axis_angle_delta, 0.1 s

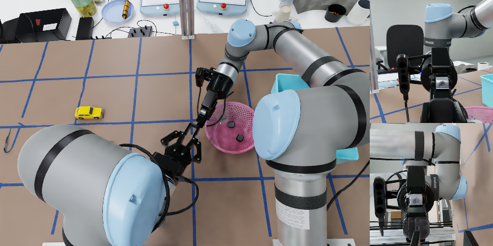R 467 -34 162, -87 49 -10, 8 -5 -100, 46. L 433 -10 188, 87 -49 -1, -49 -87 0, 25. Camera 167 -10 806, 42 4 -91, -2 -100 -5

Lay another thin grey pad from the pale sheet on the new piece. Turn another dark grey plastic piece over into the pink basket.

right position: -0.1 0.4 0.9; rotation: 0.51 0.86 0.00 3.0; gripper: 4.6
left position: 0.1 -0.1 0.0; gripper: 0.0
